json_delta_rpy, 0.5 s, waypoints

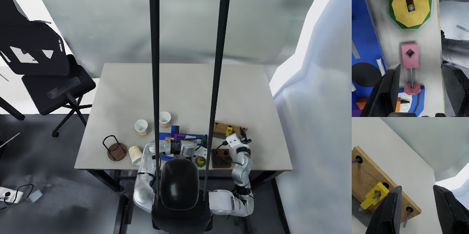R 330 -262 193, 98 2 -18, 14 -71 69, 31. L 235 -41 66, -5 0 -100, -98 17 5, 45. Camera -117 3 1061, 51 3 -86, 3 -100 -2

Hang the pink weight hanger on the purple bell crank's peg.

{"right": {"position": {"x": 0.1, "y": 0.5, "z": -0.6}, "rotation": {"roll": -0.1, "pitch": 0.1, "yaw": 0.1}, "grip": 0.38}, "left": {"position": {"x": 14.1, "y": 14.4, "z": -16.1}, "rotation": {"roll": 7.3, "pitch": -4.0, "yaw": 1.6}, "grip": 0.56}}
